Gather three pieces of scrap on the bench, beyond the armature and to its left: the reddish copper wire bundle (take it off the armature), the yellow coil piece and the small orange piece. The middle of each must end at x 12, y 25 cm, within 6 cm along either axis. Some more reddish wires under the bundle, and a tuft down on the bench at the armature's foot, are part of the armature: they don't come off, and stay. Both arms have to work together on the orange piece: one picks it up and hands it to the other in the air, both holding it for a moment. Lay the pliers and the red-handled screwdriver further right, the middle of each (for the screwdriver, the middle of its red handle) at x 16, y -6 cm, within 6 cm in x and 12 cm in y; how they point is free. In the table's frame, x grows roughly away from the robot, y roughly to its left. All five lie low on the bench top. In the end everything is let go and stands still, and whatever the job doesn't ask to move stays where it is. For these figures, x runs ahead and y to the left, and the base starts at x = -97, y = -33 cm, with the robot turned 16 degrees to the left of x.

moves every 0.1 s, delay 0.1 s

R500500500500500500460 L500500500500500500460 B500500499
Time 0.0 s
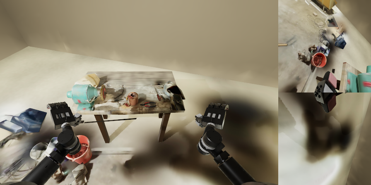C546 R622700368486564576599505514117e619653249 L375699371518564575598496480122e377653253 E500545

R500500500500500500460 L500500500500500500460
R500500500500500500476 L500500500500500500486
R500500500500500500473 L501500500500500500482
hold
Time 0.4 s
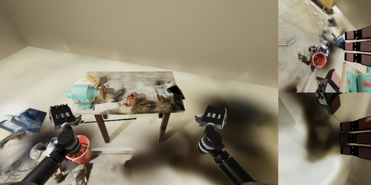C546 R622700368486564576599505514052e619653249 L375699371518564575598496480065e377653253 E500545

hold
hold
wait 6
L501500501499501499500e499500500
L506500501498502497500e496500499
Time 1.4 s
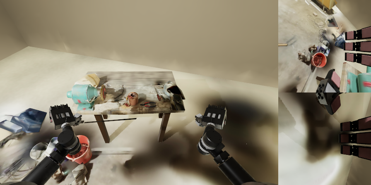C546 R622700368486564576599505514051e619653249 L376699371519565574598495480065e377653253 E500545

L514500502497504493500e494500498
L522498504497508490500e491500496
L528492504497510489500e488499495
L534483505498512488500e487499495
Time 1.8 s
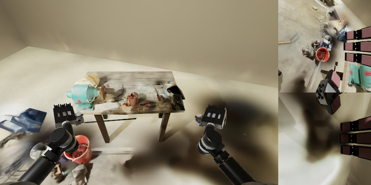C546 R622700368486564576599505514051e619653249 L385698372535565568594481470065e373653252 E500545

L539472506501515487500e486499494
L542462504503517488500e485498493
L543452502505518489500e485498494
L542442500508518491500e485498494
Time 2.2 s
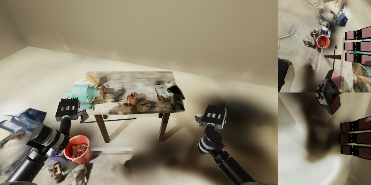C546 R622700368486564576599505514051e619653249 L404681373562554557578467446065e367652249 E500545

L539437496510517492500e486497494
L535437492511516493500e486497494
L529440489511515494500e488497494
L523448488510512496500e490498495
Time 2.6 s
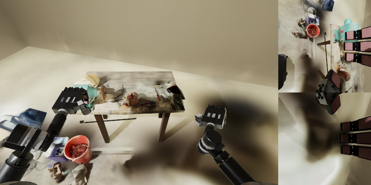C546 R622700368486564576599505514051e619653249 L420654370580538546557470424065e362651247 E500545

L516460490508508497500e493498498
L508476494505505499500e496499499
L502490498e498499499
L501497499
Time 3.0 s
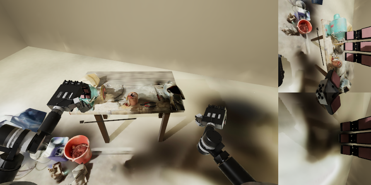C546 R622700368486564576599505514051e619653249 L425644367585533542551475418065e359651246 E500545

L500498500
L500497500
L500497500
L500498500
hold
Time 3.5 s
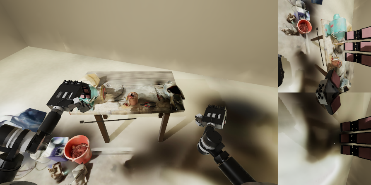C546 R622700368486564576599505514051e619653249 L425643367585533542550475417065e359651246 E500545

hold
hold
R499502499499499500500e500500499
R496507499497497499500e501500498
R492513498494493497500e503500497
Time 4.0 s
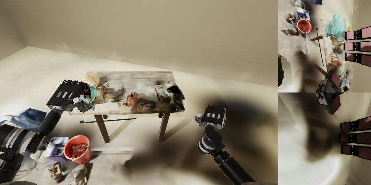C546 R621701368485566574598504517051e619654249 L425643367585533542550475417065e359651246 E500545

R488519497491489496500e504501495
R485523495490487495500e504501493
R482526494489484494500e505501493
R478528492489481493500e507501492
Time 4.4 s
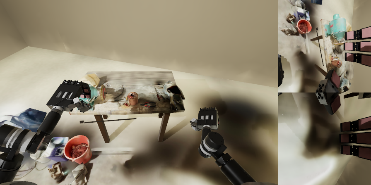C546 R613711366476578558593501537051e621654246 L425643367585533542550475417065e359651246 E500545

R475528490490480493500e507501491
R473527489491478494500e507501490
R471524488493477494500e508501489
R469521487495477494500e507501489
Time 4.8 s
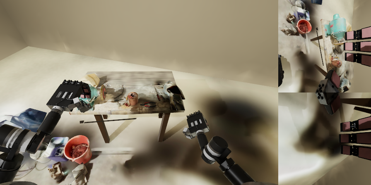C546 R601723362469588537574498567051e624654242 L425643367585533542550475417065e359651246 E500545

R468517486497476495500e507500489
R468512486500477496500e508500489
R469507486502479497500e508500490
R470502487504480497500e507500490
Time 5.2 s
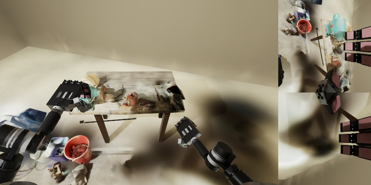C546 R586728356465591524544494589051e627655237 L425643367585533542550475417065e359651246 E500545

R472498488506482499500e506500490
R476494488507484499500e506500490
R480492489506487501500e506499492
R483491491507490501500e505499494
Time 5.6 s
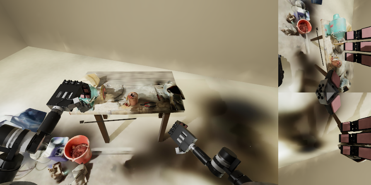C546 R574725351460589523520483597051e630654233 L425643367585533542550475417065e359651246 E500545

R487491493506492500500e504499495
R491494494503495501500e503500496
R496495498503497500500e501500498
Re500500499
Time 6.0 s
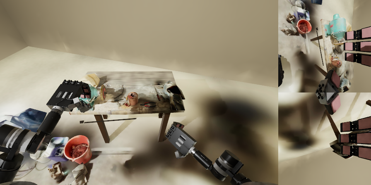C546 R569722349457587526511476597051e631654231 L425643367585533542550475417065e359651246 E500545

hold
hold
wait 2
R494502496500499501500e497501498
R476505484499496504500e493502495
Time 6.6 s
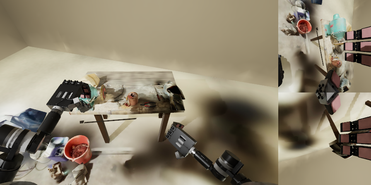C546 R568722349457586526511476597051e630655230 L425643367585533542550475417065e359651246 E500545

R455508469499493508500e488503491
R440507457500492512500e483504487
R432502448500492516500e479504484
R431493445501494518500e476504481
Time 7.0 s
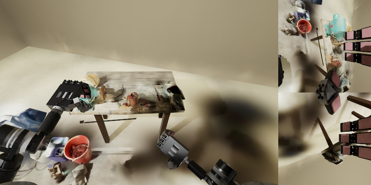C546 R543724331439577520503477597051e623656225 L425643367585533542550475417065e359651246 E500545

R437485446502497519500e473503479
R448479450503501519500e472501478
R463476457504507517500e472500478
R478477464503511515500e473498478
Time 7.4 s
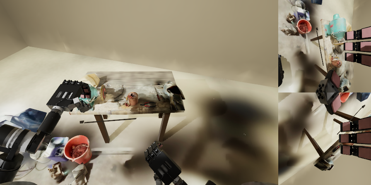C546 R521714311421555528513472595051e611657217 L425643367585533542550475417065e359651246 E500545

R490480470503512513500e474497480
R500484476503514510500e477496483
R506490481501513506500e481496486
R506494485501510503500e487497489
